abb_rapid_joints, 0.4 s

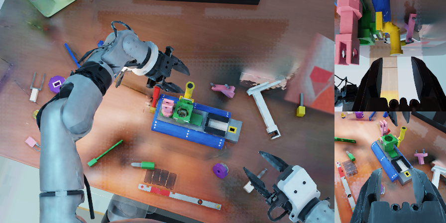R joints 7 -34 -27 -41 21 45 72, 220 -136 177, 49 78 -39, 86 -51 4, 39. L joints -93 36 -128 48 92 12 64, 358 40 116, -1 -71 -71, 100 -2 0, 38. Camera 97 3 961, 22 6 -97, 26 -96 0
T_ROB_R: MoveAbsJ [7.4,-33.6,-26.8,-41.4,21.1,45.4,71.6], vmax, fine, tool0;
T_ROB_R: g_MoveTo 39.1;
T_ROB_L: MoveAbsJ [-93.4,36.2,-127.7,47.5,92.0,11.6,64.0], vmax, fine, tool0;
T_ROB_L: g_MoveTo 37.9;

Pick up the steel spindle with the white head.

T_ROB_R: MoveAbsJ [2.8,-49.4,-12.4,-27.7,12.2,17.8,80.4], vmax, fine, tool0;
T_ROB_R: g_MoveTo 40.3;
T_ROB_L: MoveAbsJ [-96.0,53.1,-125.2,25.9,81.5,4.7,55.3], vmax, fine, tool0;
T_ROB_L: g_MoveTo 37.7;
